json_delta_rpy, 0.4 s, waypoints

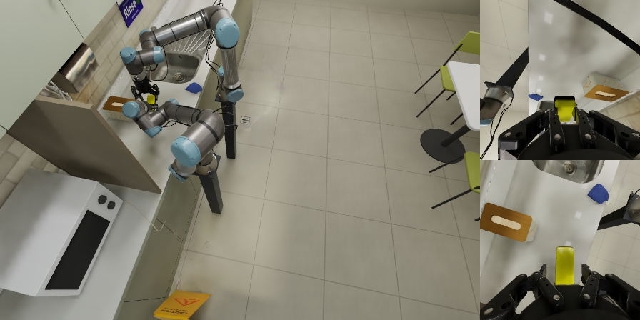R 371 77 261, 0 0 -100, -95 -32 1, 79. L 354 123 253, 23 -67 -71, 95 32 0, 33. Camera -353 928 1293, 10 -47 -87, -98 -21 0

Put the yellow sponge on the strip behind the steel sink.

{"right": {"position": {"x": -0.5, "y": 1.8, "z": -11.4}, "rotation": {"roll": 0.0, "pitch": 0.1, "yaw": 0.0}}, "left": {"position": {"x": 0.2, "y": 0.1, "z": 0.1}, "grip": 0.00}}
